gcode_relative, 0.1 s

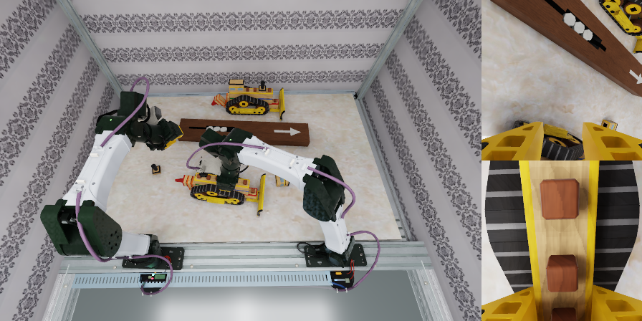R 231 58 114, -1 17 -99, 99 -14 -3, 31. L 350 224 214, 44 -41 -80, 31 -76 56, 27. Camera -102 2 848, 49 1 -87, -1 -100 -1

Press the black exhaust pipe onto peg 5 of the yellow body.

T1 G91 G1 X0.0 Y0.0 Z0.0 A0.0 B0.0 C0.0 S0.0
